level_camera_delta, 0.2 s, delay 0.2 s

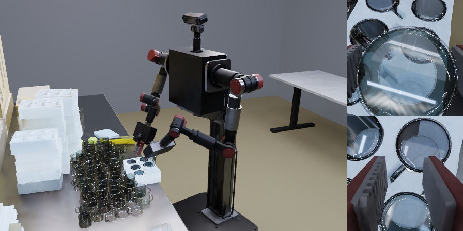R -198 849 1740, -34 88 -33, -59 7 80, 22. L -119 823 1638, -42 70 58, 81 -1 59, 53. Base. Camera 964, 0 34 94, 100 0 0

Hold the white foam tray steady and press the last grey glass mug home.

R500509503503498506501 L504506502495501499489 B500500500
